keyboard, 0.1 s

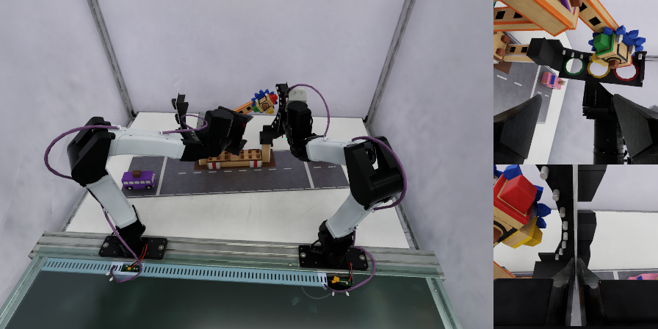R 131 591 859, -5 10 99, 100 5 5, 3. L -11 577 779, 30 27 92, 25 -95 19, 87. Camera 819, -1 69 73, 100 1 0

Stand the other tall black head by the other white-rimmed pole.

R> f1 x3
